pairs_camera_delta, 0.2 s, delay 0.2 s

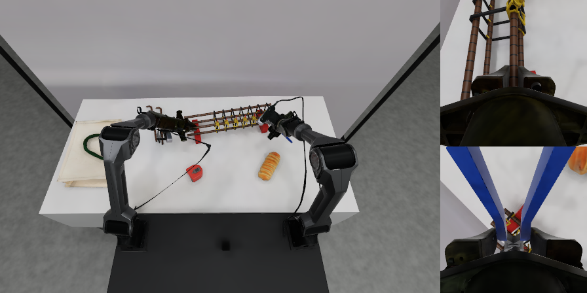R 251 -95 1030, 2 -10 99, -66 75 9, 43. L -128 -87 1087, 65 7 75, 19 95 -25, 12. Camera 1003, 1 -51 -86

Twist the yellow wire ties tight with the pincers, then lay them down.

R: position x=-9 y=+9 z=+3 rotation rx=-2.7 ry=-5.7 rz=+20.7 grip=-43 | L: rotation rx=-0.1 ry=-0.1 rz=+0.0 grip=-12
